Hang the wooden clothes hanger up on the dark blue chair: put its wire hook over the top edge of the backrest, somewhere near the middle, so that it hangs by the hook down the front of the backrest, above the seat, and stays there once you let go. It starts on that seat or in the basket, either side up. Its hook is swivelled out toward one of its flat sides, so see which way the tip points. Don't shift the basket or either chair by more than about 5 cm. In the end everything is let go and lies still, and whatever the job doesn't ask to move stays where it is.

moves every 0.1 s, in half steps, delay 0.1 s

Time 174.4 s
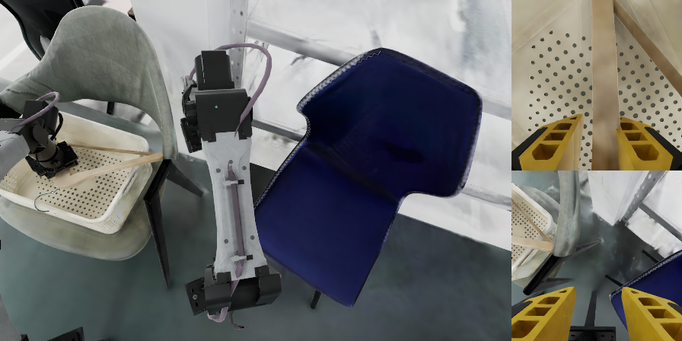C563 R486638340482590540592502538043 L385705342487599510577504563024

R391468430488500568500 L530346489514500502490
R385466425484498576500 L528300503530500502490
R387468428481498576500 L530266522547500504490
R405478438478496566500 L526254523557498504490
R421484445476494557500 L521260511557498504490
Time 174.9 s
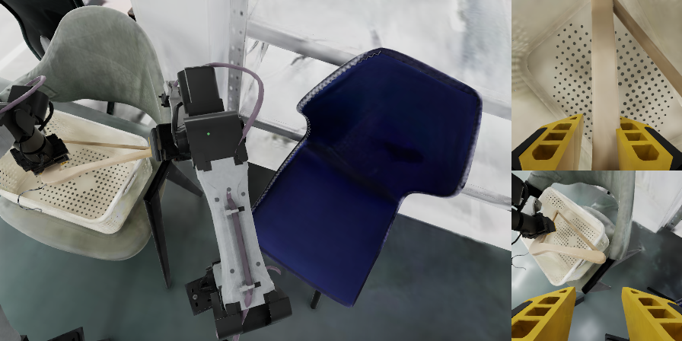C563 R467634329447577535583539540043 L388681339486598514578503563024

R444488458479496542500 L505302522556498474490
R457492465484494531500 L491336540556502445490
R475494474488496520500 L514368537555534447490
R484494480493498513500 L540384532557566465490
R490494485495498509500 L596400518554590501490
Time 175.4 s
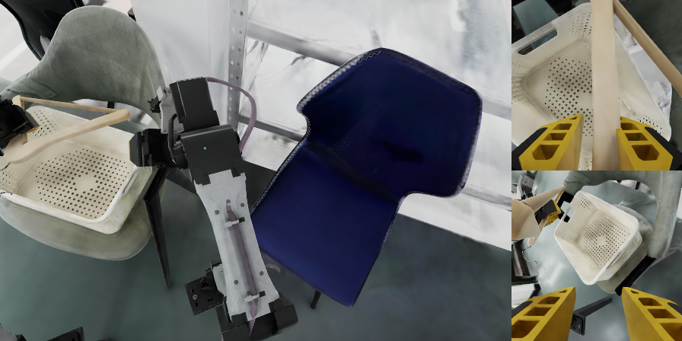C563 R460633325435570528575555537043 L383658348504590543578470555024

R492496486496498508500 L633404504554598526490
R493496488498496507500 L651406498560592547490
R493498488498496507500 L655410492563584560490
R494498489499498506500 L640414484560566560490
R494498489 L620416481557548557490
